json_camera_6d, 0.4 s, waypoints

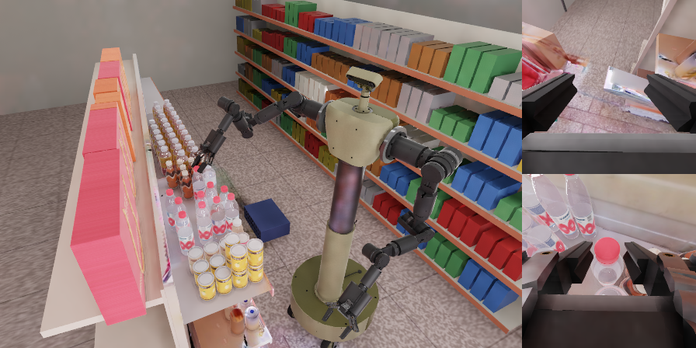R -310 -29 1600, -54 84 2, -66 -43 62, 40. L 281 616 1301, -59 81 2, -63 -47 62, 78. Base. Camera 1096, 0 -83 -56
{"right": {"position": [-0.310, -0.029, 1.600], "rotation": [-0.529, -0.319, -0.786, -0.657, -0.432, 0.618], "gripper": 0.040}, "left": {"position": [0.281, 0.616, 1.301], "rotation": [-0.510, -0.353, -0.784, -0.630, -0.466, 0.621], "gripper": 0.078}, "base": [0.000, 0.000, 0.000]}

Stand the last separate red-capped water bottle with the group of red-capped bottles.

{"right": {"position": [-0.310, -0.027, 1.601], "rotation": [-0.529, -0.319, -0.786, -0.657, -0.432, 0.618], "gripper": 0.012}, "left": {"position": [0.281, 0.615, 1.301], "rotation": [-0.510, -0.354, -0.784, -0.630, -0.467, 0.621], "gripper": 0.078}, "base": [0.000, 0.000, 0.000]}
